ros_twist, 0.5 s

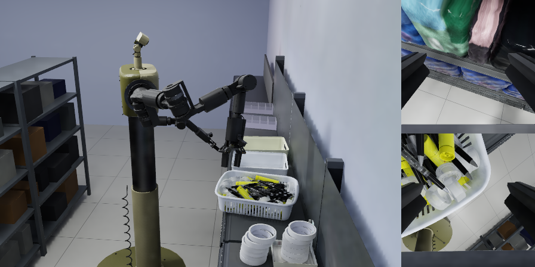R 370 -704 170, -19 -28 -94, -74 -59 33, 78. L 596 413 -206, 73 1 -69, 2 -100 0, 78. Base. Camera -44 -2113 849, 19 92 -34, 98 -20 0

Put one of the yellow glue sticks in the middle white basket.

right_twist: {linear: {x: 0.000, y: 0.000, z: 0.000}, angular: {x: 0.00, y: 0.00, z: 0.00}}
right_gripper: {position: 0.078}
left_twist: {linear: {x: 0.000, y: 0.000, z: 0.000}, angular: {x: 0.00, y: 0.00, z: 0.00}}
left_gripper: {position: 0.078}
cmd_vel: {linear: {x: 0.044, y: 0.023}, angular: {z: 0.055}}
